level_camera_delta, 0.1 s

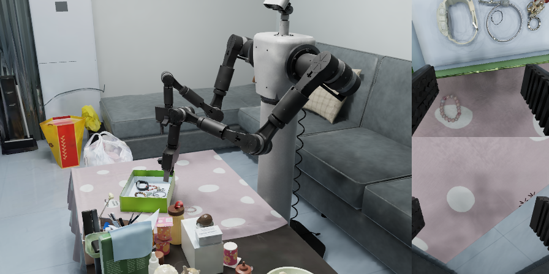R -193 728 2061, -1 100 0, -91 -1 41, 80. L -165 788 1660, -15 99 4, 20 -1 98, 62. Camera 916, 0 34 94, 100 0 0

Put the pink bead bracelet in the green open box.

R500500500500500500501 L561558445497501488499
